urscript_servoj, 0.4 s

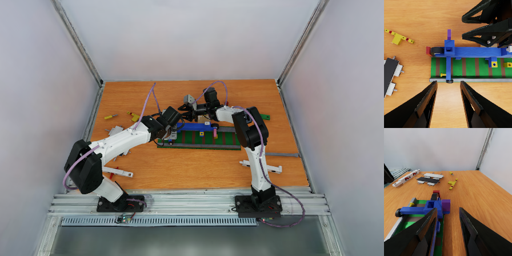R joints 24 130 85 14 -59 -29, 433 51 105, 4 96 -27, 100 -4 1, 39. L joints -43 87 65 -43 -19 -36, 298 103 141, 51 -3 -86, -5 -100 1, 42. Camera -173 -9 944, 52 0 -85, 0 -100 0
servoj([0.4223, 2.2696, 1.4777, 0.2390, -1.0319, -0.5076]) # right
rq_move(147) # right
servoj([-0.7480, 1.5235, 1.1428, -0.7534, -0.3340, -0.6317]) # left
rq_move(139) # left

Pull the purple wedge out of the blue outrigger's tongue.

servoj([0.4247, 2.2738, 1.4759, 0.2171, -1.0371, -0.5108]) # right
rq_move(138) # left
